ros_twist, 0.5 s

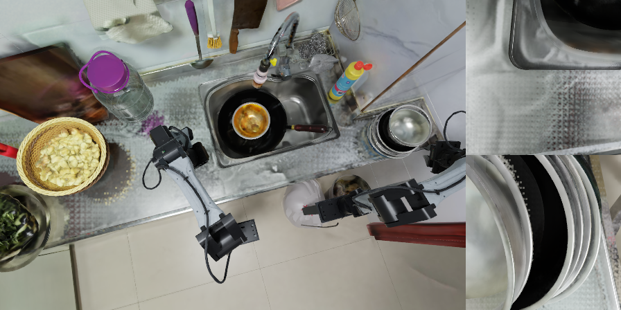R 108 -482 211, 40 -18 -90, -87 23 -43, 25. L 281 252 192, 16 -39 -91, 16 -89 42, 25. Camera 56 207 1085, 23 -6 -97, -25 -97 0

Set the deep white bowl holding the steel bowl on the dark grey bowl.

right_twist: {linear: {x: -0.078, y: 0.049, z: 0.089}, angular: {x: -0.39, y: -0.39, z: -0.29}}
right_gripper: {position: 0.026}
left_twist: {linear: {x: 0.000, y: 0.000, z: 0.000}, angular: {x: 0.00, y: 0.00, z: 0.00}}
left_gripper: {position: 0.026}
